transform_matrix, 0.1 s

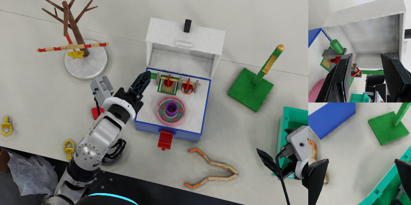R 287 -294 140, 56 54 -63, 68 -73 -2, 81. L 368 24 188, 91 -32 -27, 16 -32 93, 36. Camera 74 -52 946, 30 6 -95, 18 -98 0
right matrix: 0.466 0.685 0.560 0.287 0.417 -0.728 0.544 -0.294 0.780 -0.020 -0.625 0.140; gripper: 0.081
left matrix: 0.387 0.165 0.907 0.368 0.891 -0.320 -0.322 0.024 0.237 0.933 -0.271 0.188; gripper: 0.036

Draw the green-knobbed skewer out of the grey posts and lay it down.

right matrix: 0.466 0.685 0.560 0.287 0.416 -0.728 0.545 -0.294 0.781 -0.021 -0.624 0.140; gripper: 0.082
left matrix: 0.299 0.320 0.899 0.369 0.946 -0.226 -0.234 0.023 0.128 0.920 -0.370 0.170; gripper: 0.035
